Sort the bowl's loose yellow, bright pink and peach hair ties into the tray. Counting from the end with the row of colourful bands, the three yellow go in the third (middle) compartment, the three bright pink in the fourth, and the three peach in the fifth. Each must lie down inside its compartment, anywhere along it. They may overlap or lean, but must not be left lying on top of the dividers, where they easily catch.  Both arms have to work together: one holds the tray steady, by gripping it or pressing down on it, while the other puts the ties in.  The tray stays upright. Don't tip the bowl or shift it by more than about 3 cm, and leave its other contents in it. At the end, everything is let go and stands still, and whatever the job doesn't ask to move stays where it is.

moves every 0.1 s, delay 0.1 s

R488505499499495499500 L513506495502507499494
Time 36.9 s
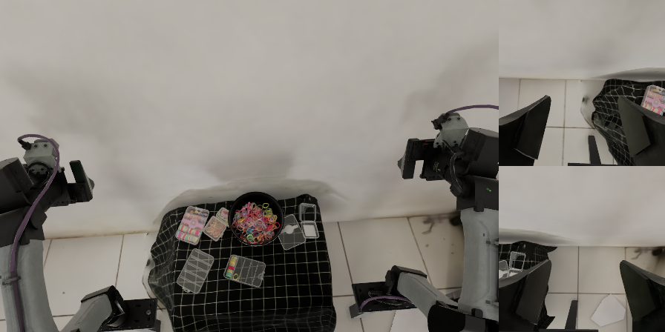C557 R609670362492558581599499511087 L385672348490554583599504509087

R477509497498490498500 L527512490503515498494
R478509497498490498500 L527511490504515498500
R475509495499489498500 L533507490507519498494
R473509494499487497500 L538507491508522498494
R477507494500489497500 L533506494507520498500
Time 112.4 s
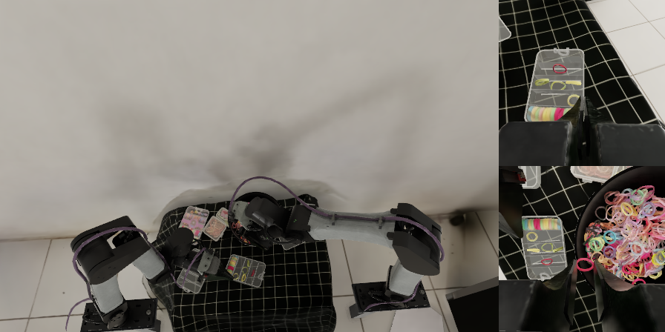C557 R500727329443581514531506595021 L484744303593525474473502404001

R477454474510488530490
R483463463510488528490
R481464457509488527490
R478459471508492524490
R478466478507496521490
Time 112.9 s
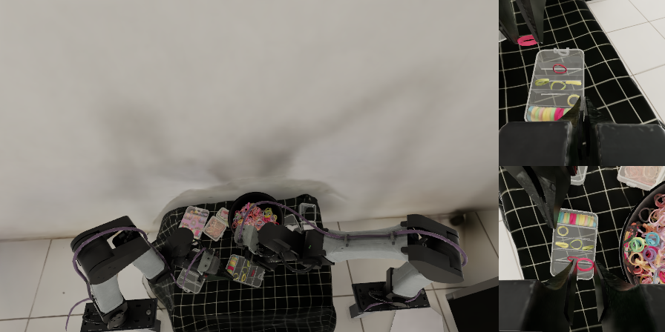C557 R499731313429570507514505599021 L484744303593525474473502404001

R480473480505500519490
R484481478505501516490
R487491486503503511490
R487494499502504508490
R489498506502505505490
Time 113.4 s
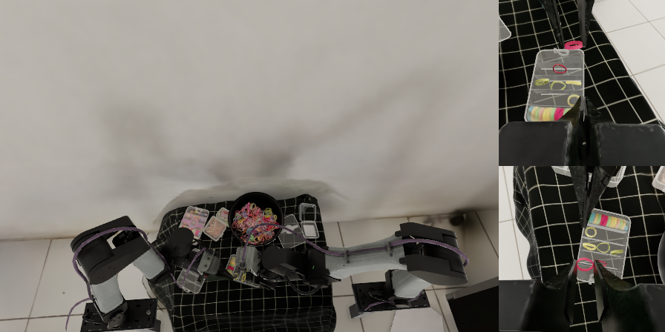C557 R498734305425566505510503600021 L484744303593525474473502404001

R491498506502504504490
R492494506502504505490
R491489505502504506490
R491487505502504506490
R490487505502503506490
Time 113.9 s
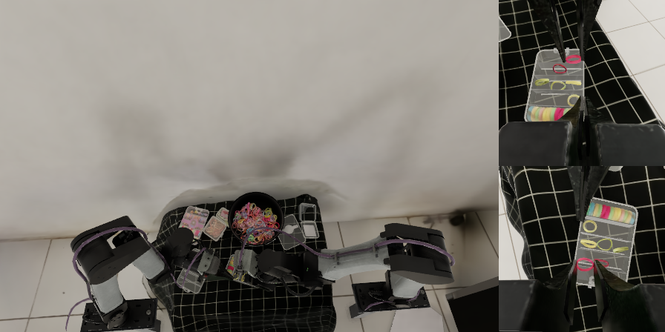C557 R498741305429570507511502599021 L484744303593525474473502404001

R490488504502503506490
R490488504502503506490
R490487504502503506490
R490488504502503506490
R490487504502503506490
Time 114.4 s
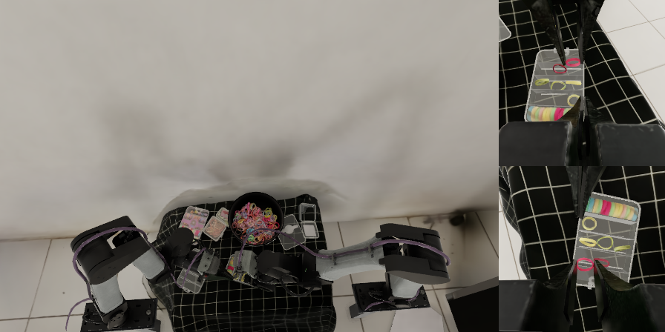C557 R499743305430571507512502599021 L484744303593525474473502404001

R491487504501503506490
R491487504501503506490
R491487504501503506490
R491487503501502506490
R491487503501502506490
R491488503502502506490
R492488503502502505490
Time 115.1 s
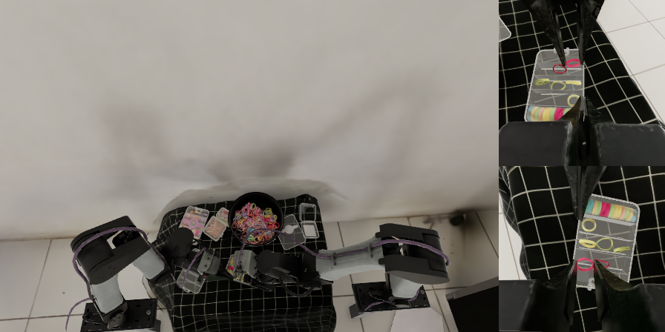C557 R498742306429570507512502599021 L484744303593525474473502404001

R495490502501501504490
R497492500
R498493499
R499494499
R499495499
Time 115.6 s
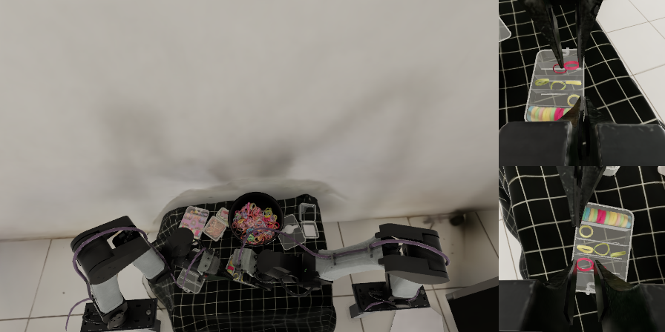C557 R497741306427568509514501599021 L484744303593525474473502404001

R499495499
R499495499
R499495499
R499495500
R499496500
R500498500
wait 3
R501504500500500498490
R502508500
R502508500500500497514
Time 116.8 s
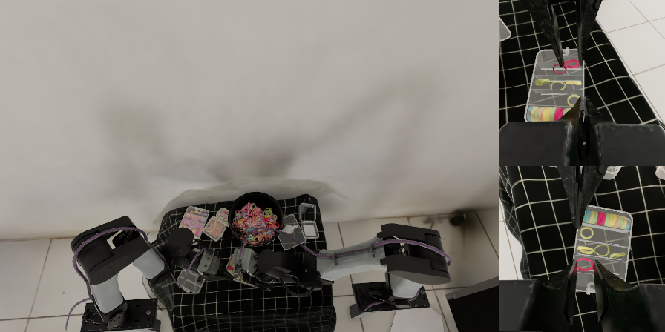C557 R496740306426567509514501599021 L484744303593525474473502404001

R502508500500500497512
R502508500500500497509
R502508500
R502508500
R502508500
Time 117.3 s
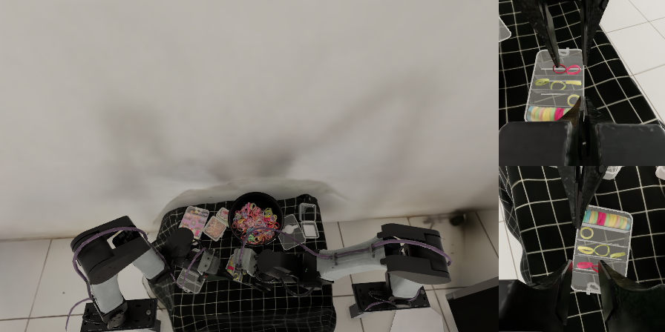C557 R496740306426567509514501599032 L484744303593525474473502404001

R500497500500500500500
R498487500500500503500
R503469510499501496500
R508452520498501489500
R515444533497501484500
R525451542496501481500
R540480539494499473500
R547502531492498467500
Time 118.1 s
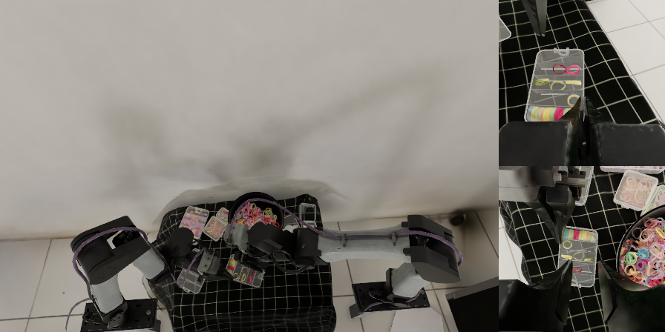C557 R495719321434574514521500598032 L484744303593525474473502404001

R546512527491496466500
R544519527490496466500
R540520519490496472500
R540517519490497473500
R539514520490497473500
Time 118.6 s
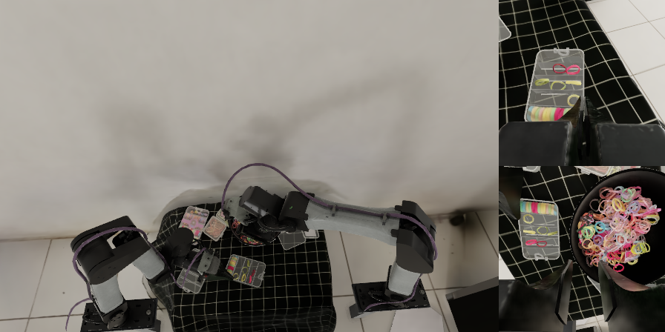C557 R504719334460591510522499598032 L484744303593525474473502404001

R537514526490498472500
R538518526490498473500
R536517514491498477500
R533520505491498481500
R528521500493498485500
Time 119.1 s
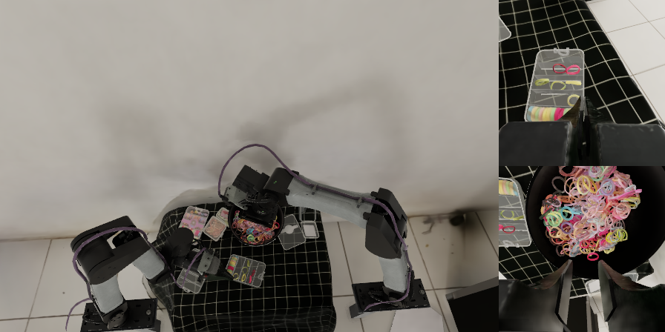C557 R509723345480598504522500598032 L484744303593525474473502404001

R523521502494498488500
R520521504495499489500
R520520504495499490500
R519519503496500490500
R518517503496500491500
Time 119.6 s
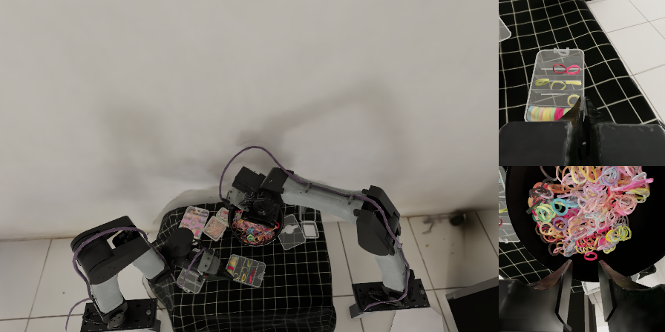C557 R511728346485599502521501598032 L484744303593525474473502404001

R518517503496500491500
R518518503496500491500
R518517503496500491500
R517514502497500492500
R516511502497500493500
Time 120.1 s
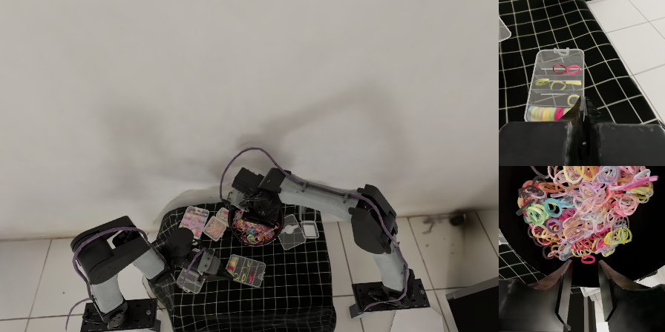C557 R512731347488599501521501598032 L484744303593525474473502404001

R515509501497500493500
R515509501497500493500
R515509501497500494500
R515509501497500494500
R514508500497500494500
R512507498497500494500
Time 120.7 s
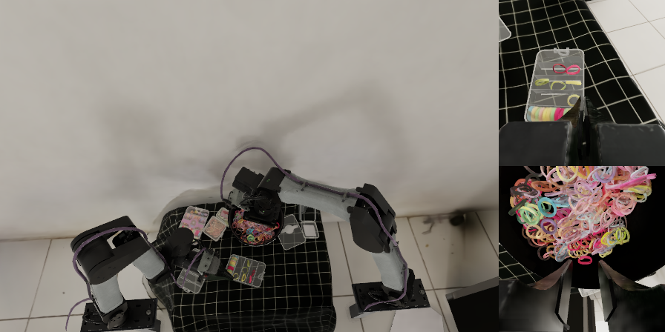C557 R513732348489599501521501598032 L484744303593525474473502404001

R509505496497500495500
R506502496498500497500
R503499498
R501498499
R500498499
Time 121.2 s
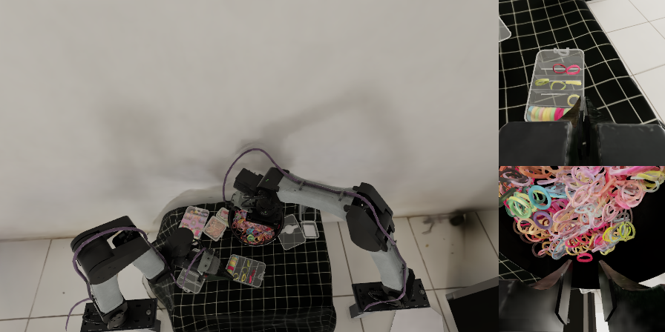C557 R516734347495600498521503598032 L484744303593525474473502404001

R499498500
R499498500
R499498500
R499498500
hold
R499498500
R499498500
R499498500
R500502500
R500505500499500500500
R501508499499500499500
R502510499
R502513499498500498500
R502514499498500497500
R501512500
R500511500
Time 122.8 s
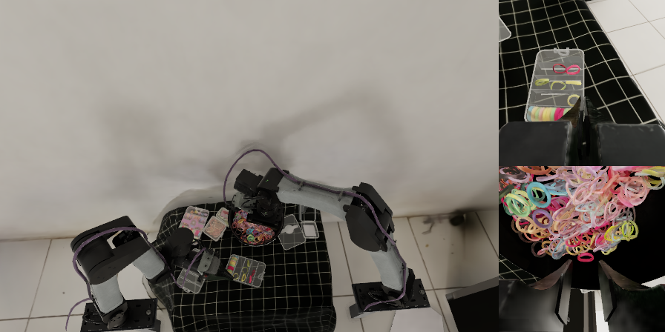C557 R517735347496600497521503598032 L484744303593525474473502404001

R500509500
R500508501
R500508501
R500506501
R499504501
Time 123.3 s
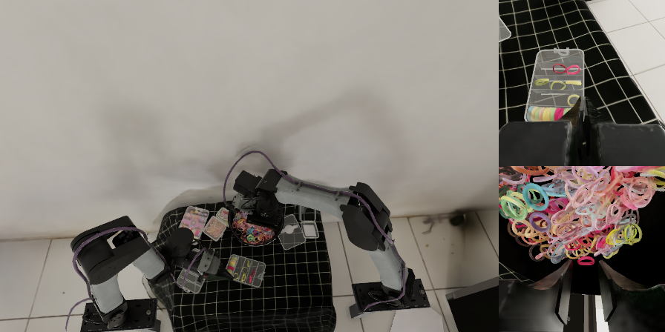C557 R517737347498600496522504598032 L484744303593525474473502404001

hold
hold
R498500501
hold
R498500501
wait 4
R498499501
R498499501501500501477
R498499501501500501477
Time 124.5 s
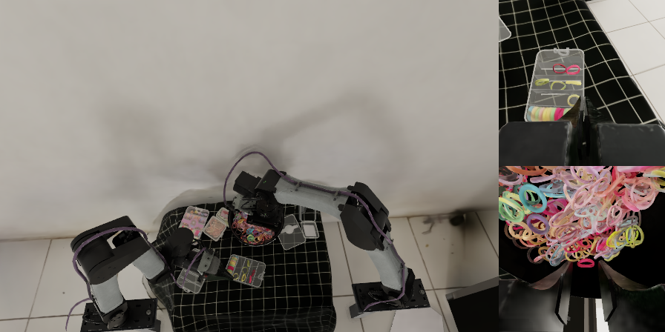C557 R517737347498600496522504598023 L484744303593525474473502404001

R498499501500500501486
R499499501500500501490
R499499500500500501490
R499499500500500501490
R497484501503500505490
R494469503505500509490
R485455487505500508490
R477443471504500507490
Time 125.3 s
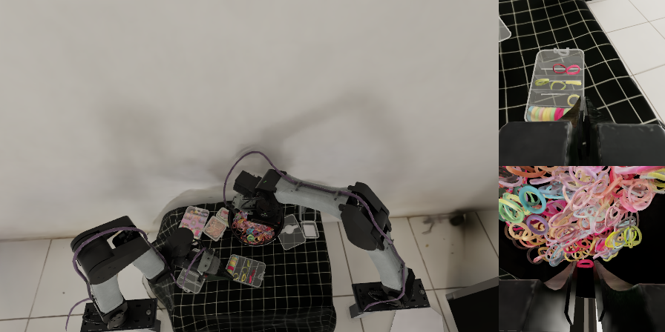C557 R516736348495600498522503598020 L484744303593525474473502404001

R475447465505504512490
R481459458505508515490
R489473459505513518490
R486482465506517522490
R476486470507518526490
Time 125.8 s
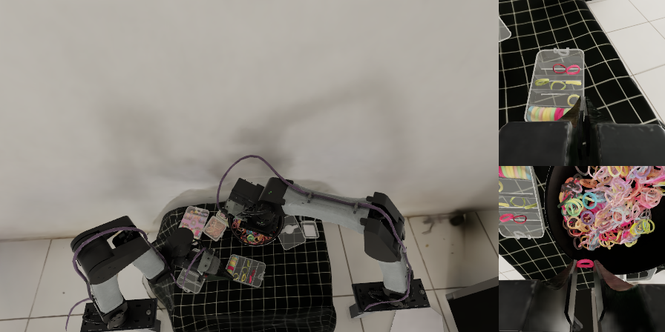C557 R510725334481598504527502596020 L484744303593525474473502404001

R470486471508518528490
R466486472509519530490
R465487472509519532490
R465490474509520533490
R466493477509520533490
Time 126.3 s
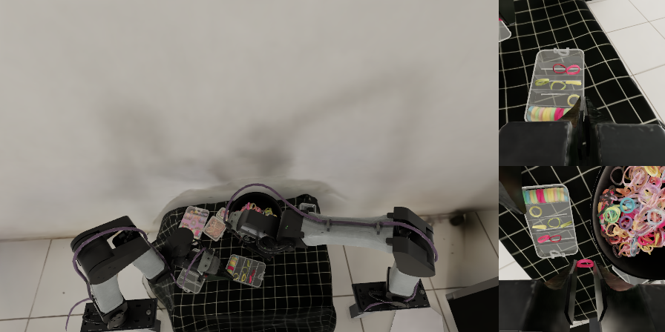C557 R505728320459590516541502591020 L484744303593525474473502404001

R472499488507516524490
R479502497504512516490
R484502504502509510490
R491508504502507505490
R497516502501505500490
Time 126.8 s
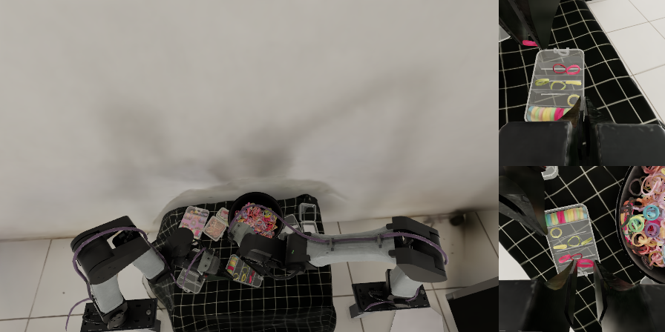C557 R499731316449582525550505587020 L484744303593525474473502404001

R500514501501504500490
R500511501501503500490
R500508500501503501490
R500509500501503500490
R501511500501503500490
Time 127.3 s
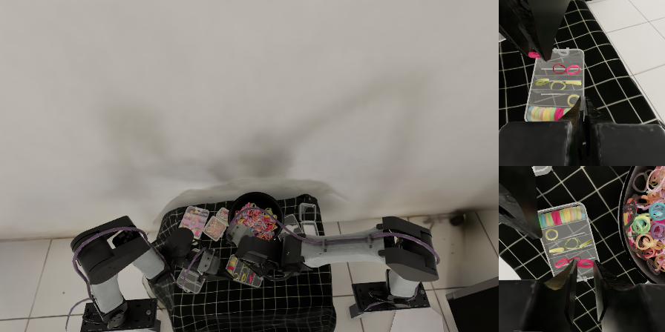C557 R499736316452584525551503586020 L484744303593525474473502404001

R501511500501503499490
R501510500501503500490
R501507500501503501490
R500504500501503501490
R500502500501503502490
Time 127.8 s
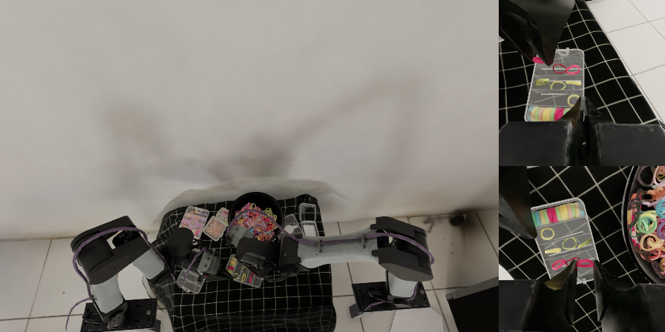C557 R500739316454585525551502586020 L484744303593525474473502404001

R500502500501503502490
R500502500501503502490
R500502500501503502490
R500502500501503501490
hold
hold
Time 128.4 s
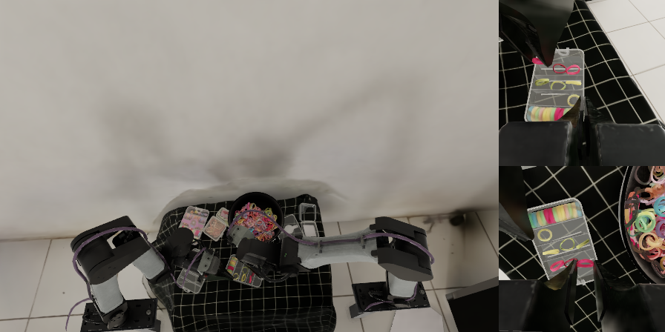C557 R500740317454585527553502585020 L484744303593525474473502404001

R499500498
hold
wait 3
R500504500
R500508500500499498490
R501509500500499497490
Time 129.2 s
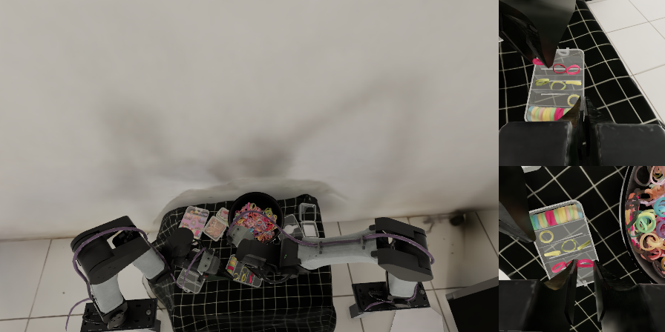C557 R500740316454584528554502584020 L484744303593525474473502404001

R501508499
R500503500
R500500500
R500500500500500499514
R499500500500500500507
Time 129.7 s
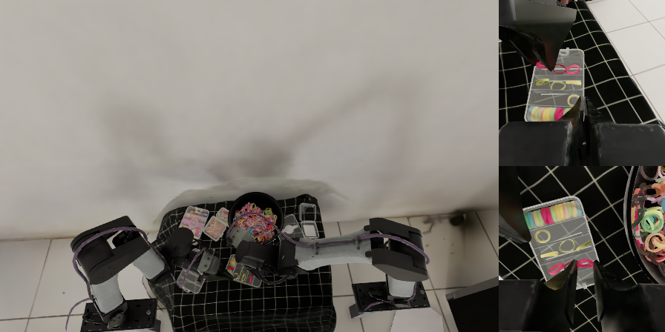C557 R500742316456585527554501584022 L484744303593525474473502404001

hold
hold
hold
hold
hold
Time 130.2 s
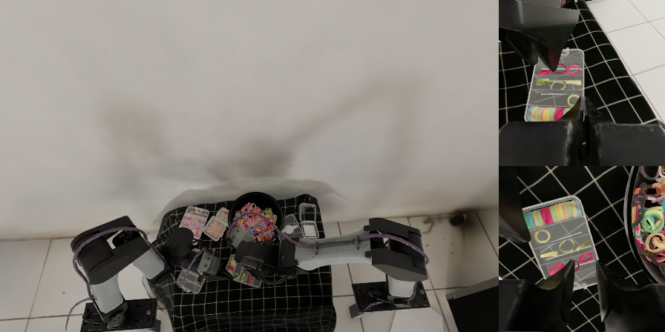C557 R500743316456586527554501584027 L484744303593525474473502404001

R497489501500500503500
R495478501501500506500
R495456502499503504506
R495433502498507502506
R491422519496512500500
R493425535495515498500
R503454544494516493500
R513486549493515488500
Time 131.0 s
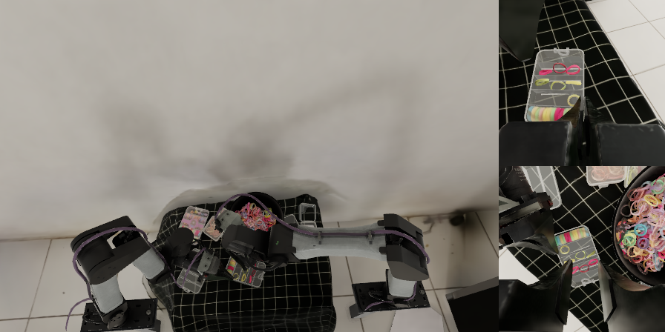C557 R490720322452582530561507579032 L484744303593525474473502404001

R516512544491513484500
R517517526492508486500
R511511525492508490500
R506505528492508493500
R500505534492509494500
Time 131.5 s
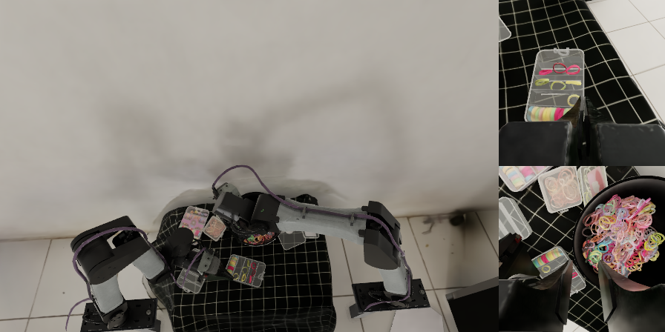C557 R490720339467588533574502568032 L484744303593525474473502404001

R504507527492508494500
R510515512493504494500
R511519500493501495500
R509519498494500497500
R508523498494500497500
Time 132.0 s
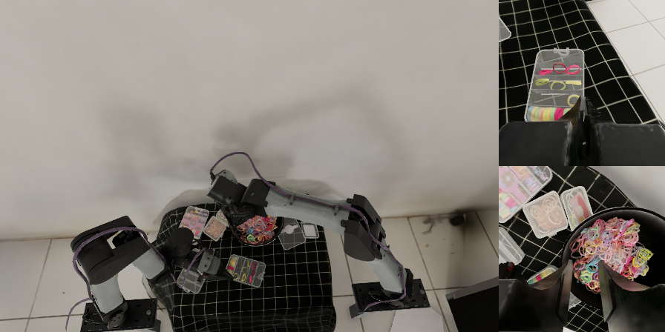C557 R489723347472590534578501562032 L484744303593525474473502404001

R505522499495500498500
R502519501496500500500
R502516502496500501500
R502515502496500501500
R501513503496500501500
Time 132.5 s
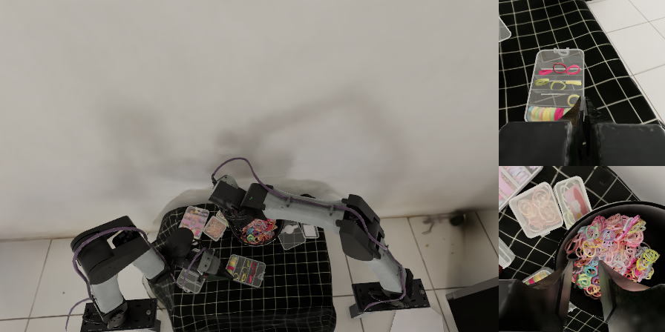C557 R490729347474591532578500562032 L484744303593525474473502404001

R501513503496500501500
R502512503496500501500
R504511502496500500500
R504508502496500500500
R503506502496500500500
